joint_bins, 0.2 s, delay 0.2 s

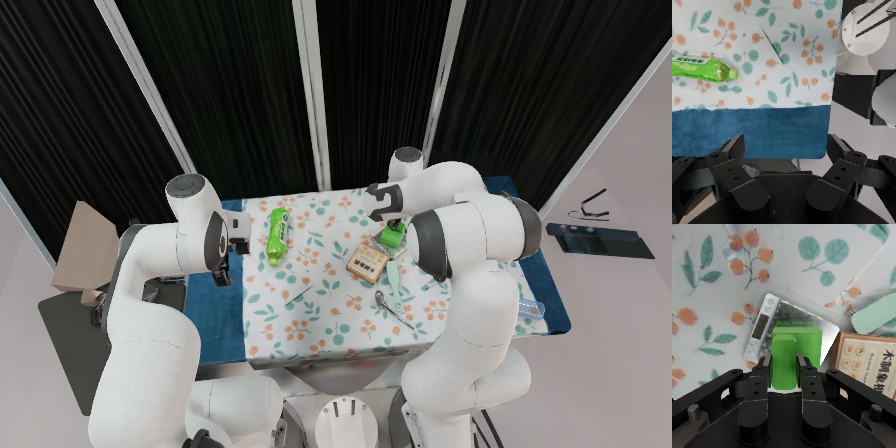R joints 2 17 -1 -129 0 146 79, 544 -238 95, 1 0 -100, -85 53 -1, 23. L joints 0 -41 -1 -153 0 113 44, 333 247 314, 2 2 -100, -100 0 -2, 85. Camera -161 6 1205, 55 -4 -84, -11 -99 -3

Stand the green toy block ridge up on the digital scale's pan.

128 130 128 128 128 130 128 1 128 128 128 128 128 128 128 255
